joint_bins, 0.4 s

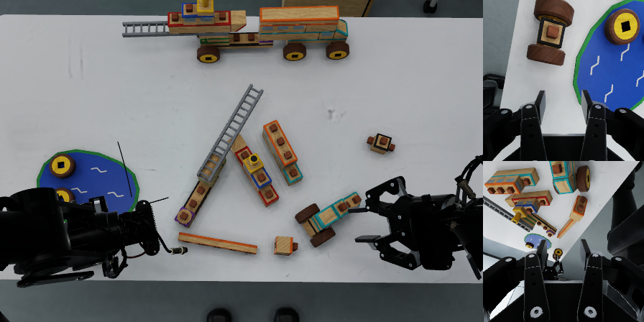R joints 134 -55 -73 113 -124 -23 27, 270 -172 217, 8 62 -78, -94 -22 -27, 46. L joints -108 28 55 -114 86 -37 12, 270 278 73, 12 21 -97, 96 21 16, 45. Camera 166 21 1005, 26 0 -97, -1 -100 0

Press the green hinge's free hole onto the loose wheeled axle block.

128 128 128 128 128 128 128 136 141 156 120 116 127 169 153 136
